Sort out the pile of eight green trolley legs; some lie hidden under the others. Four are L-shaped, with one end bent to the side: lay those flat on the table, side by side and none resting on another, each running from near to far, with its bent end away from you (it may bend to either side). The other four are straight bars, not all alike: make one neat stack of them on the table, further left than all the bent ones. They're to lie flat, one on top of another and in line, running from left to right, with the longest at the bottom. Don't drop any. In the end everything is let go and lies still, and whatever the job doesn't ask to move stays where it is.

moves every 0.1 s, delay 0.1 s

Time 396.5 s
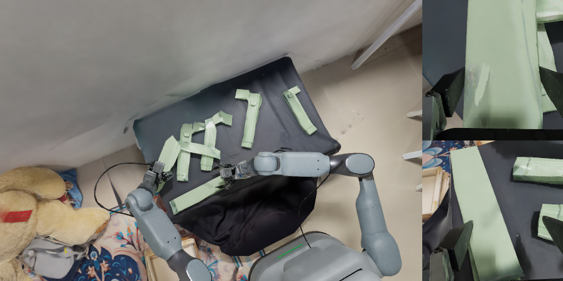C578 R502852275428567484480502598079e646784284 L447845293522579557593501464076e485761181

R524494523500511500500 L528503479500512499490
R523494524500512500500 L529503479500513499490
R523494523500512500500e523488500 L528503479500513499490e494500481
R523495522500511500500e522485499 L528503479500513499490e494501481
R523494525501512500500 L529501481501513499490
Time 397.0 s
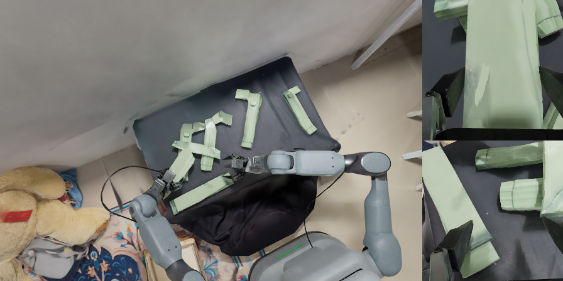C578 R515849290426568502504501600079e660781285 L462848280536579549581500442076e483759172

R524495525500513500500 L530502481501514499490
R523494523500512500500 L528503480501513499490
R523494523500512500500e517489497 L527505479500513500490
R523495523500512501500e516487497 L528505479500513500490
R523494526501512500500 L528505480500513499490e496504488
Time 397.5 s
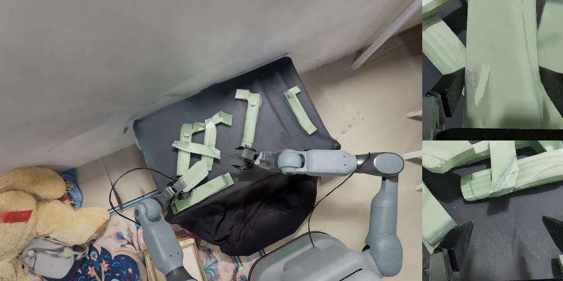C578 R527847304429567520527501596079e669778284 L475850270546579540565500424076e482758166

R524496525500513500500 L527507479500512499490e496506488
R523494525501513500500 L528507481501512499490
R522493525501512500500 L523507485500510499490
R521493524500512501500 L516507490500506499490
R522492526500512501500 L511508492500504499490
